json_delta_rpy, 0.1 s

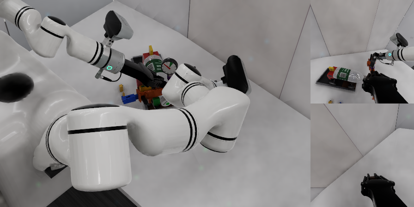R 536 -132 97, 67 -4 -74, -49 -77 -40, 25. L 388 21 184, 65 -44 -62, -42 -89 19, 8. Camera -194 -531 1012, 47 46 -75, 70 -71 0

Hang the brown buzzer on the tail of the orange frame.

{"right": {"position": {"x": -1.9, "y": 0.1, "z": 10.5}, "rotation": {"roll": 9.3, "pitch": 0.5, "yaw": -4.5}, "grip": 0.00}, "left": {"grip": 0.00}}
